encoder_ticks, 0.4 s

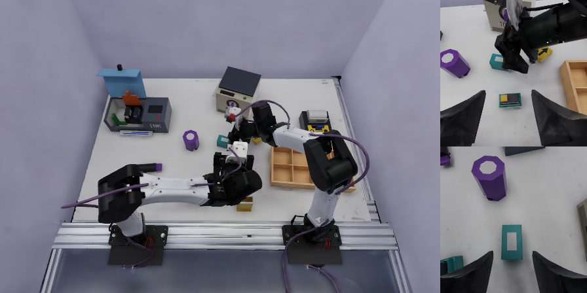R joints 26 106 61 2 -38 -31, 361 -26 66, 25 81 -54, 96 -30 -1, 62. L joints -75 96 60 -9 -67 -40, 231 -26 150, 95 -6 -30, -7 -100 -4, 71. Camera -150 10 957, 47 1 -88, 0 -100 -1
2343,3259,2744,2071,1619,1699,62,1191,3139,2731,1949,1290,1598,71

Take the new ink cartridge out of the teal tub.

2343,3259,2744,2071,1619,1699,62,1175,3210,2668,2042,1240,1546,72
